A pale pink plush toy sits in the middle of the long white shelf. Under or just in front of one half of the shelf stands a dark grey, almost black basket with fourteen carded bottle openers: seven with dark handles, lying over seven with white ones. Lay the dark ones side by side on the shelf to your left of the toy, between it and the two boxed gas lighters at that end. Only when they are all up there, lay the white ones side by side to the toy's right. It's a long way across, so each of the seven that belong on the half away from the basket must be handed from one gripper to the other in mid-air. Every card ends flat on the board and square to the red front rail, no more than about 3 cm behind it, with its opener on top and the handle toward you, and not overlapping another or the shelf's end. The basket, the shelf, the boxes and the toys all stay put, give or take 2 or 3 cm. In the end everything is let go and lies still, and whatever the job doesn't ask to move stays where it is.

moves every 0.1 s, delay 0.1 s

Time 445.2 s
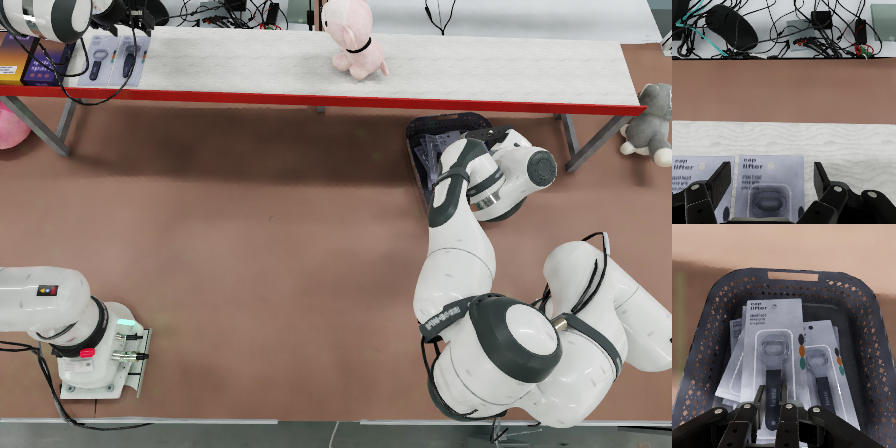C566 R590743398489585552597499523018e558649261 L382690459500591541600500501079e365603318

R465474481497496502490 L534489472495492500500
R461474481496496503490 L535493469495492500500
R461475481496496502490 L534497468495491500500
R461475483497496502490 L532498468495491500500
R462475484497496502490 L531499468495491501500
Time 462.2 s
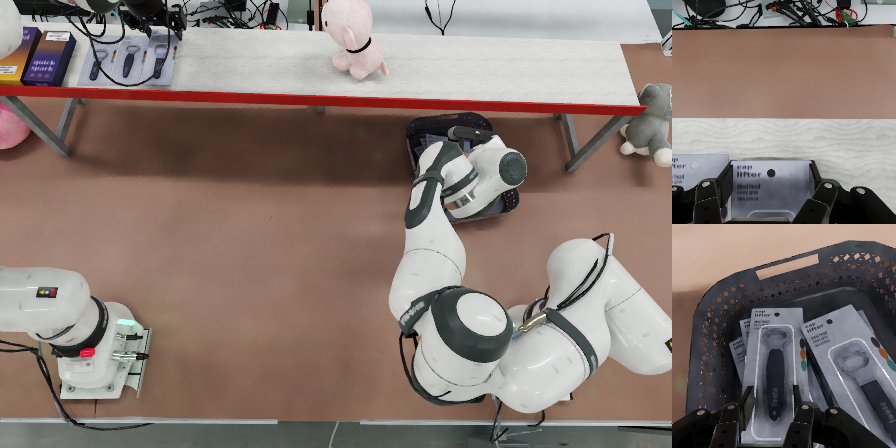C566 R581755407487584553599517497040e550662269 L400694460501597522600499498069e367608331

R501503504 L497504499
R502502504501501500460 L497504499
R502502503501501500460 L497504499
R501502502500500499461 L497504498
R500503500500500499477 L497502497
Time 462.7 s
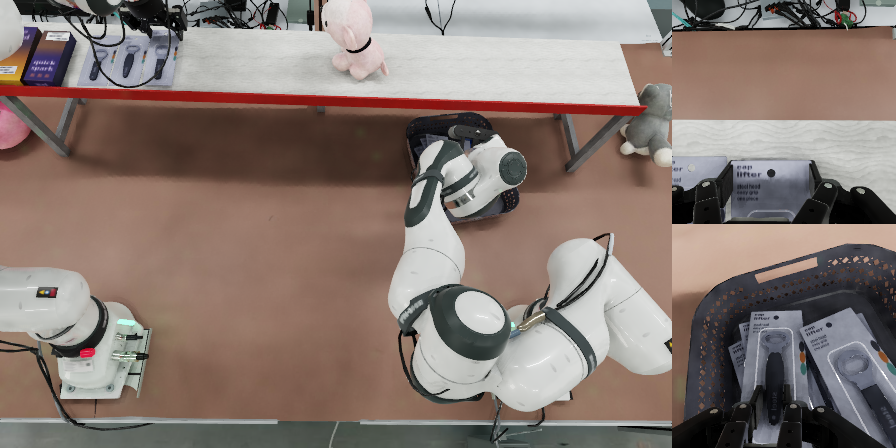C566 R582755409487583554598517497018e550663270 L400695460502597524600499498069e367608331

R499503499500500499483 L497500497
R499503498499500499483 L497498497
R495498497499500500483 L497498497500501501514
R492494496 L497498497500501501511
R490485491500499500490 L497498497500501501511
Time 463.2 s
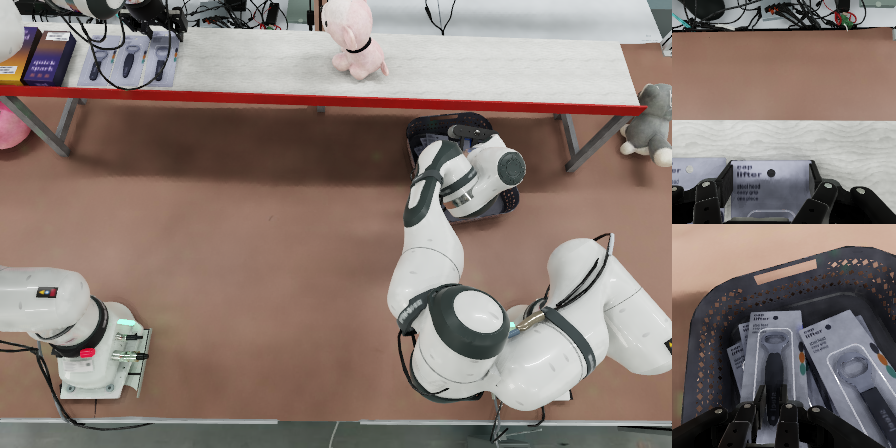C566 R582755409488583555599517497018e550663269 L400695460502597524600499498071e367608330

R489477487502499500490 L498498497500501501508
R484466480503497499490 L498492498
R482457474504496499490 L499485499
R486461474503497500490 L499486499
R483463472501496500490 L506485493500498501500
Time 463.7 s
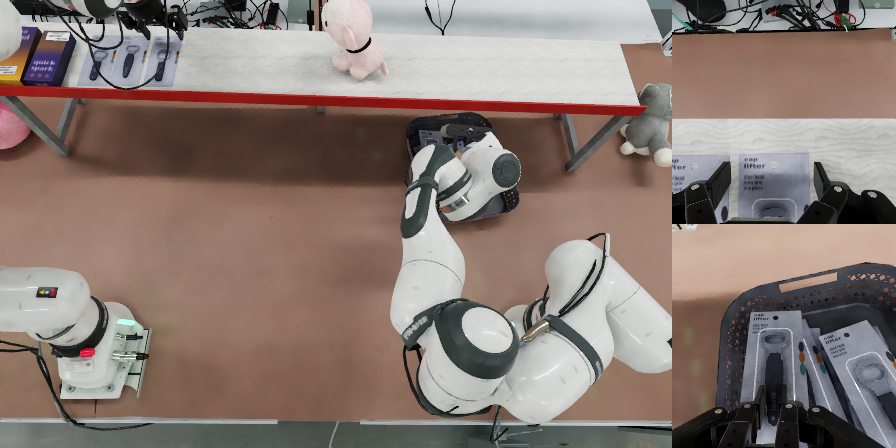C566 R574747407486580558599515504018e553662261 L400693460501597526600499497079e367607329

R480467471500495500490 L512485487499496501500
R482471475499496500490 L516488484499495501500
R478470476498495501490 L522491479499493501500
R476471475498494501490 L525494476499491501500
R479473477497494501490 L522497477499491501500
